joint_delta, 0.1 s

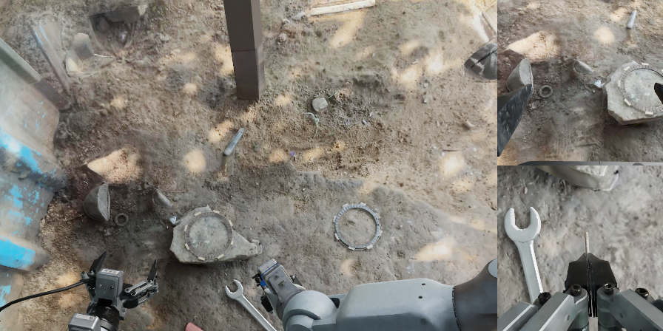R joints -17 52 -87 102 87 -12 45, 250 -75 61, 26 19 -95, 57 -82 0, 2. L joints 115 -72 -29 -122 -12 15 -3, 297 211 230, 79 -12 -60, -15 -99 0, 101. Camera 178 -25 1222, 30 0 -96, -1 -100 0

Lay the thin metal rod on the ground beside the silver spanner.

R466527489447482527488498
